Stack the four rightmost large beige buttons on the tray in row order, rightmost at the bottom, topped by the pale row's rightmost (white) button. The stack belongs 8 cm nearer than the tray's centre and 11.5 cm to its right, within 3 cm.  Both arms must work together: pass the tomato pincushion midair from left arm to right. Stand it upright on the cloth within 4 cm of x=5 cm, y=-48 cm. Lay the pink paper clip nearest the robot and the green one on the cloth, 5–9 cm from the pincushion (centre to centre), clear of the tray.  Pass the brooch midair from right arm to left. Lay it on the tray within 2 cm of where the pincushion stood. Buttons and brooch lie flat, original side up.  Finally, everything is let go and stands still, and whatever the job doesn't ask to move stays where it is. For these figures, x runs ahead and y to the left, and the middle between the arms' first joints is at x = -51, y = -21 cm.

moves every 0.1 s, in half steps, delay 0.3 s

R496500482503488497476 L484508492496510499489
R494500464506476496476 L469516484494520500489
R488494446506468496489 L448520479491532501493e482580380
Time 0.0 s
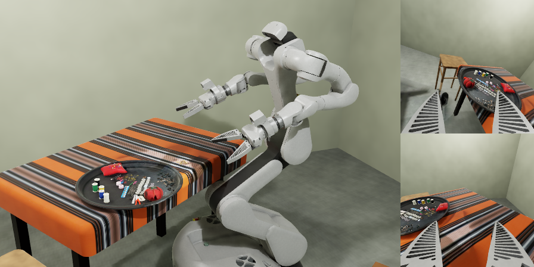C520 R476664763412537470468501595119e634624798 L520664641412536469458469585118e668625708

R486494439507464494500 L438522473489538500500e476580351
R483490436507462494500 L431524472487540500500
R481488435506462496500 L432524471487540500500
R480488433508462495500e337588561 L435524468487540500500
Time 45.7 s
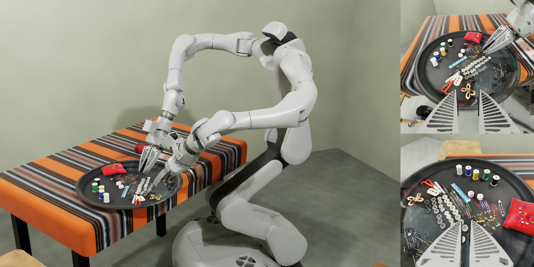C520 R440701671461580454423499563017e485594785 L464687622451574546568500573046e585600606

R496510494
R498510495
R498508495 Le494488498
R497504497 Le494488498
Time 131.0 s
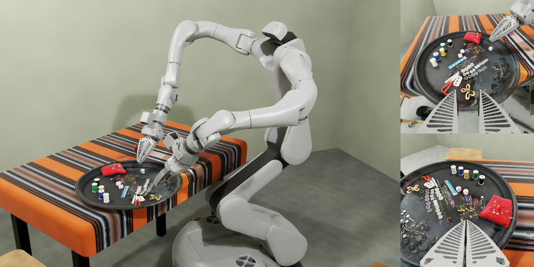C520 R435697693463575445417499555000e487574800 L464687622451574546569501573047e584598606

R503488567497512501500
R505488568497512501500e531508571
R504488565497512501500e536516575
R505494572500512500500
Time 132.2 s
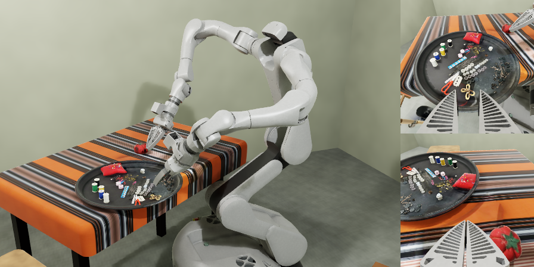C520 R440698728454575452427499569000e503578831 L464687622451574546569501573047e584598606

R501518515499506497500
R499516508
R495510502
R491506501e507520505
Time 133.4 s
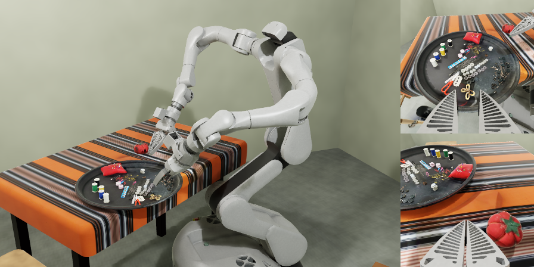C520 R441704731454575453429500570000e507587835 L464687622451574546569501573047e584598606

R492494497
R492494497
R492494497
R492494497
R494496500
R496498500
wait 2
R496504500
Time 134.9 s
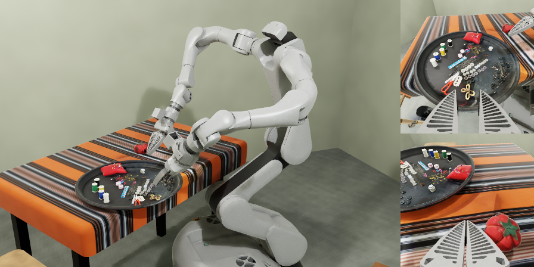C520 R439705731453574453429500570000e506588834 L464687622451574546569501573047e584598606

R503506497
R501506498
R500504500
R500502500500500500516e505508504
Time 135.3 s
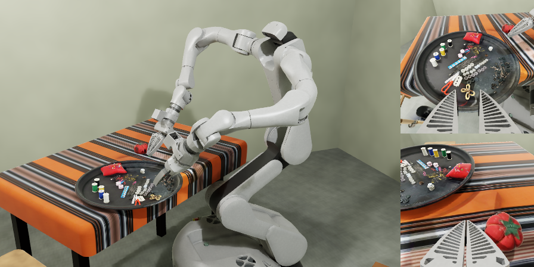C520 R439707731453575453429500570000e506589834 L464687622451574546569501573047e584598606

R503500499500500500516e505508504
R505506504503500499511
R506504502
R504502500
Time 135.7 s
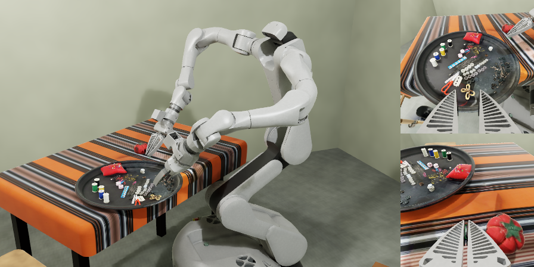C520 R439707731453574453429500571014e506589834 L464687622451574546569501573047e584598606

R504502500
R504502500
R504502500
R504502500
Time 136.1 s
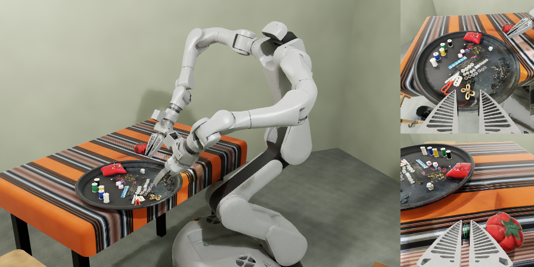C520 R439707731453575453429499570015e506589834 L464687622451574546569501573047e584598606

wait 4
R500492500
R500486500
R497462501
R497446501
R492444482497498501500
R489450462497496501500
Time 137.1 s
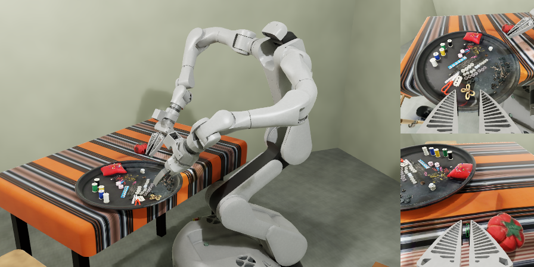C520 R440704731453575453428499570015e506588834 L464687622451574546569501573047e584598606

R491470439500492500495
R491488426500490500495
R492506429502490501500
R495508428500492500500
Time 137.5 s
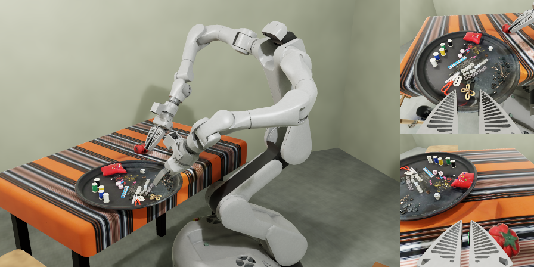C520 R439695724454574451427500568014e505585832 L464687622451574546569501573047e584598606

R493508427500492500500
R493508427500492500500
R495506449500492500500
R495506449500492500500
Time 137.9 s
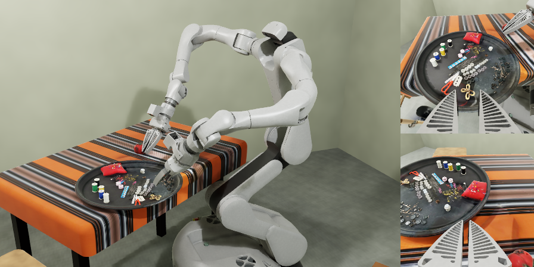C520 R437695709457574449423499564010e496584822 L464687622451574546569501573047e584598606

R491504437500492500500
R494504425501492498500
R496506452501494498500
R495506451500494500500
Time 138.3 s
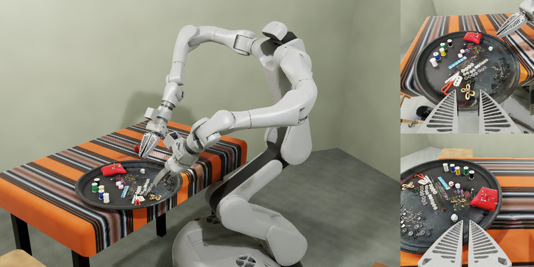C520 R436695697460574446419499559010e491585813 L464687622451574546569501573047e584598606

R491506439500492500500
R492504424500490500500
R495506449500494500500
R495506449500494500500
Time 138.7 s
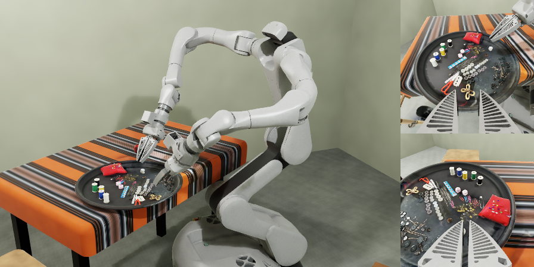C520 R434696685463574444417500555010e487586803 L464687622451574546569501573047e584598606

R493506438501492498500e490504441
R491504431500492500500e492504435
R495502451502494501500
R496512464500496500500
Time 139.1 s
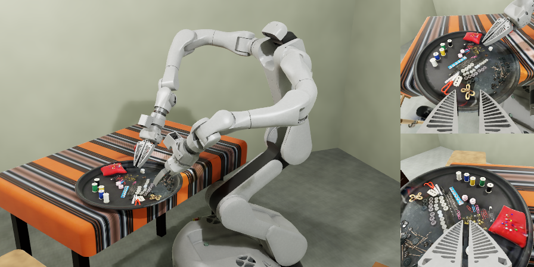C520 R433697673466574442414500551010e485588793 L464687622451574546569501573047e584598606

R495516468500496500500
R497520473
R498514476
R499510487500498500500
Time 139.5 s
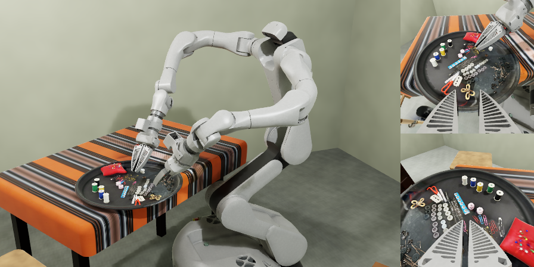C520 R432698665468575442412500548010e484590785 L464687622451574546569501573047e584598606

R498510493
R496512499
R496512500
R496510500
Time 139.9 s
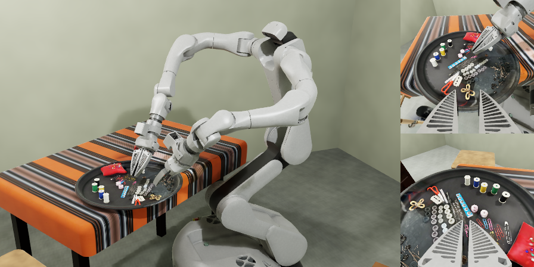C520 R432701662469575441412500547010e484592781 L464687622451574546569501573047e584598606

R496510499
R496512499
R496510500
R495506502
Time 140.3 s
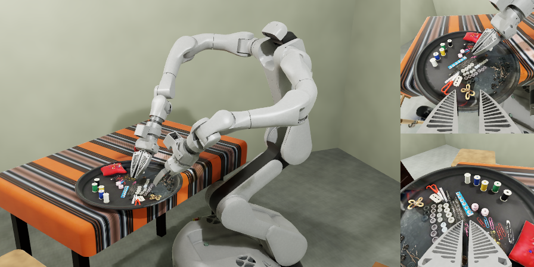C520 R433703662469575441412500547010e485594780 L464687622451574546569501573047e584598606

R495502502
R493500502
R493500502
R497502503
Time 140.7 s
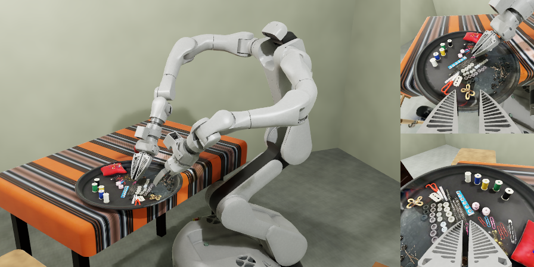C520 R433704662469575441412500547010e485595780 L464687622451574546569501573047e584598606

R497502503
R497502503
R497502503
R497502503
R497502503
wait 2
R499506502
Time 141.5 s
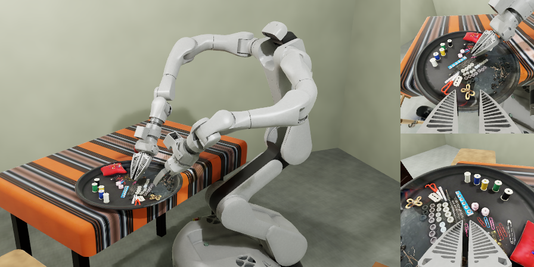C520 R432704662469575441412500547010e485595780 L464687622451574546569501573047e584598606

R499510502
R499510502
R500508500
R500506500
R502506501
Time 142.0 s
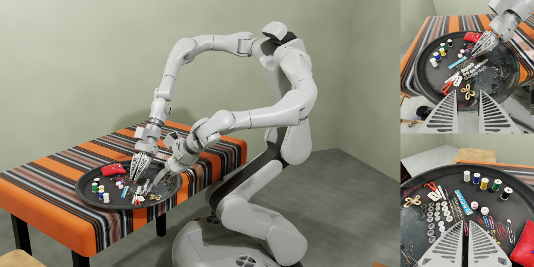C520 R432706662469575441412500547010e485596780 L464687622451574546569501573047e584598606

R500506500
R500504500
R500504500
hold
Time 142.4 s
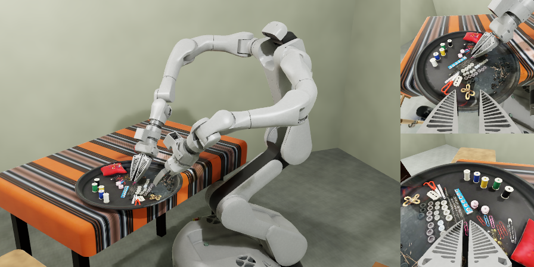C520 R432707662469575441412500547010e485596780 L464687622451574546569501573047e584598606

R500504500
hold
hold
hold
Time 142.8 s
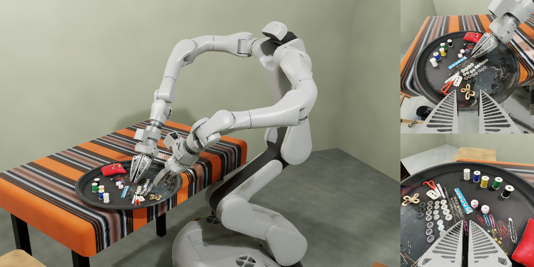C520 R432707662468575441412500547010e485597780 L464687622451574546569501573047e584598606

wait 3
R502504501500500500495
R502504501500500500495
R502502501500500500495
hold
hold
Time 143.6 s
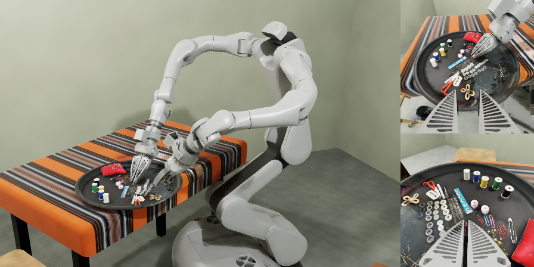C520 R432707662468574441412500547001e485597780 L464687622451574546569501573047e584598606

hold
R502496501501500498508
R502490501
R501470503
R499452502
R495440519500506500500
R494436534497510501500
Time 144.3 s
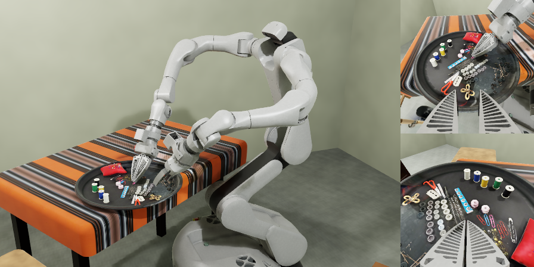C520 R432706662469575441411500546000e485595781 L464687622451574546569501573047e584598606

R493454553497514501500
R492474567498518499500
R494488568499518497500
R494490568498518499500
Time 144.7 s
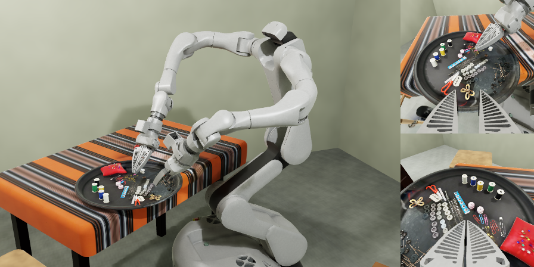C520 R432697669465574443414499551000e484589787 L464687622451574546569501573047e584598606

R495492573500518500500
R496494575498518499500
R494492574498518499500
R493492576498518499500
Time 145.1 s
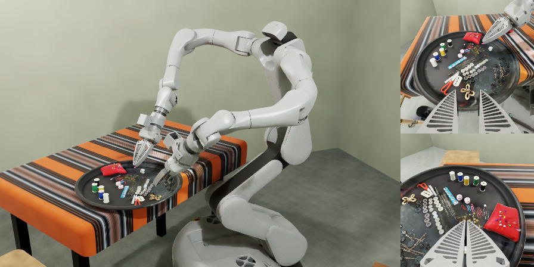C520 R431696683459575448420499560000e486586798 L464687622451574546569501573047e584598606

R493490572500518500500
R493490572499518502500e518486545
R493492572497518501500
R491488569497518501500
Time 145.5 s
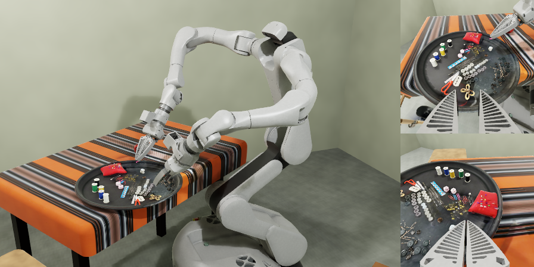C520 R431697698454575453428499570000e489585809 L464687622451574546569501573047e584598606

R491488571499518502500
R493492572500516500500
R494492564498516499500
R492490540497510501500
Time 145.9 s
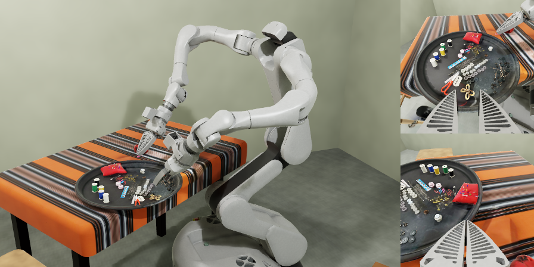C520 R430697713448575459437499578000e493584817 L464687622451574546569501573047e584598606

R494502528497508501500
R495512526499506502500
R499520525500506500500
R501518520
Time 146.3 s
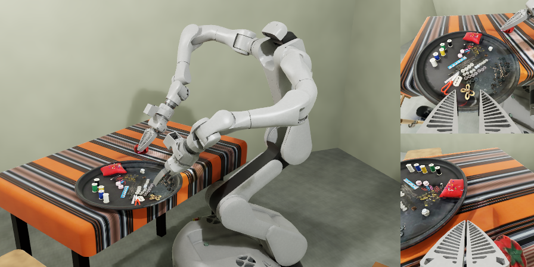C520 R429696723445574462443500582000e497584824 L464687622451574546569501573047e584598606

R501512515500504500500
R498510510
R498512506
R499514504
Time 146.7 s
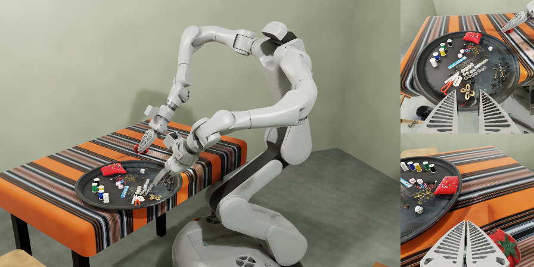C520 R429700727444574464446500584000e498586825 L464687622451574546569501573047e584598606

R499512502
R500510500
R498510499
R498508499
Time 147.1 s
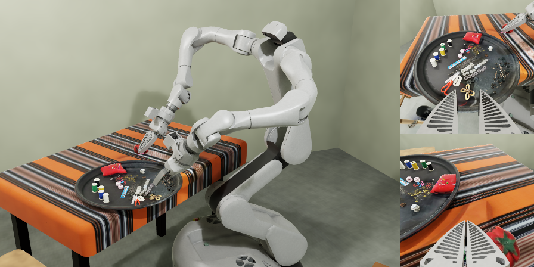C520 R430702727444575464446500584000e498587825 L464687622451574546569501573047e584598606

R498504499
hold
R496498499
R496498499
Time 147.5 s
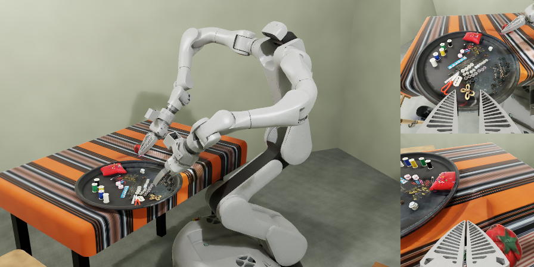C520 R430704728444575464446500584000e498588824 L464687622451574546569501573047e584598606

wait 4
R499504497
R499508497
R501508498
R499506497
R499506497
R499504497
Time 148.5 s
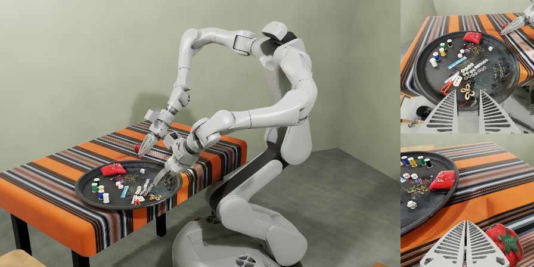C520 R430705728444575465446499584000e497589824 L464687622451574546569501573047e584598606

R500502496
R498502495
R497502497
R499502497
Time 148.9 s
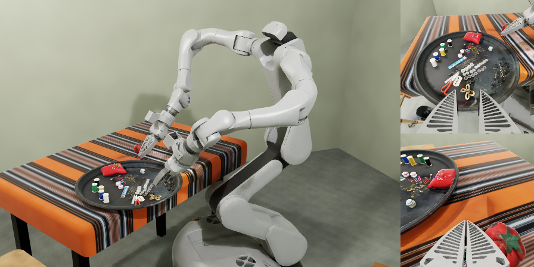C520 R430707728444575465446500584000e497590824 L464687622451574546569501573047e584598606

R499500497500502500514
R499498497500502500513
R498498499500502500509
hold
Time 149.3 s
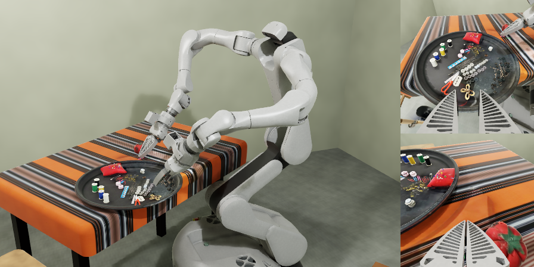C520 R430707728444575465446499584005e497590823 L464687622451574546569501573047e584598606

hold
hold
hold
hold
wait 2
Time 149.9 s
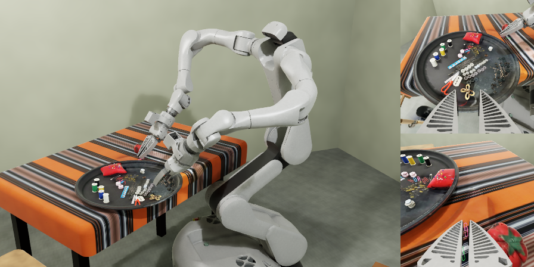C520 R429707728443574465447499585012e497590823 L464687622451574546569501573047e584598606

R503482499
R503462499
R518438509
R535428519
R557428525500498500538
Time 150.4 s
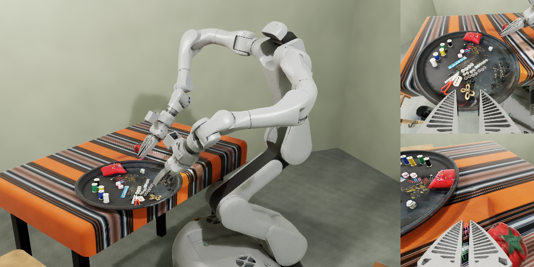C520 R430704727443575465447500585012e498588825 L464687622451574546569501573047e584598606

R567430527499498502538
R554446520499500502522
R536456511
R517478506
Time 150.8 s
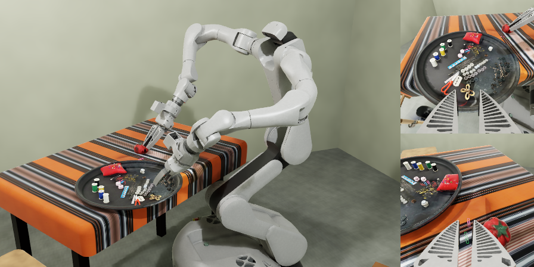C520 R441693732444576465447499585047e504584832 L464687622451574546569501573047e584598606

R504490501
hold
hold
hold
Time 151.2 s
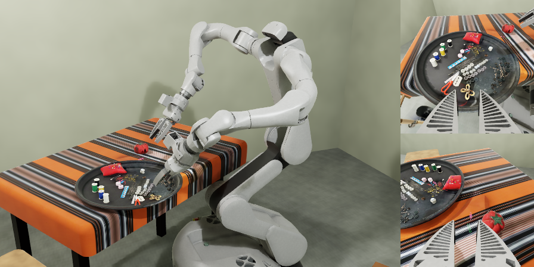C520 R446687733444575465447500585049e510583838 L464687622451574546569501573047e584598606

hold
hold
hold
hold
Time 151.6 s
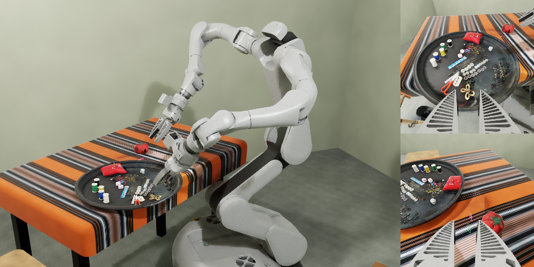C520 R446687733444575465447500585049e510583838 L464687622451574546569501573047e584598606

hold
hold
hold
hold
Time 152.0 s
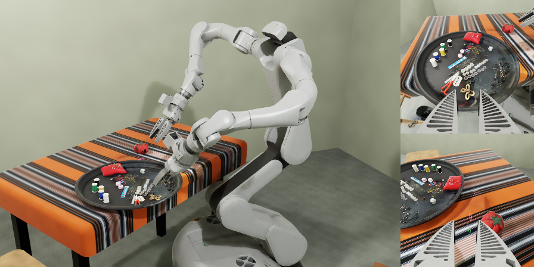C520 R446687734444575465447499585049e510583838 L464687622451574546569501573047e584598606

hold
hold
hold
hold
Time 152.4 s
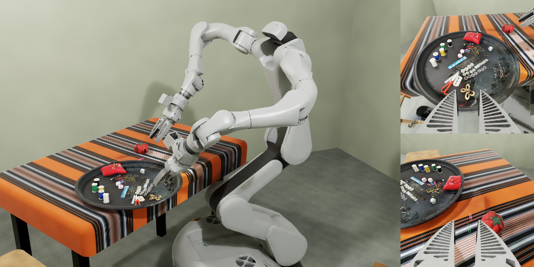C520 R446687734444575465447499585049e510583838 L464687622451574546569501573047e584598606

done
